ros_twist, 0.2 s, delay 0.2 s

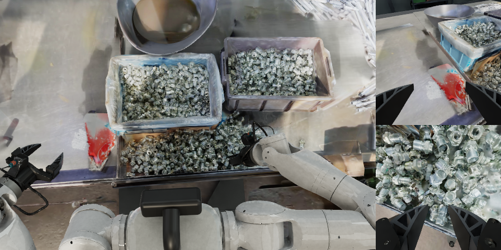R 239 -222 56, 12 33 -94, 28 -92 -28, 33. L 258 406 229, 75 -32 -58, -40 -91 -2, 90. Camera 17 -37 1169, 32 -1 -95, -4 -100 -1

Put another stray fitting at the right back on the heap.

right_twist: {linear: {x: -0.001, y: 0.001, z: 0.062}, angular: {x: 0.00, y: 0.00, z: 0.00}}
right_gripper: {position: 0.034}
left_twist: {linear: {x: 0.000, y: 0.000, z: 0.000}, angular: {x: 0.00, y: 0.00, z: 0.00}}
left_gripper: {position: 0.090}
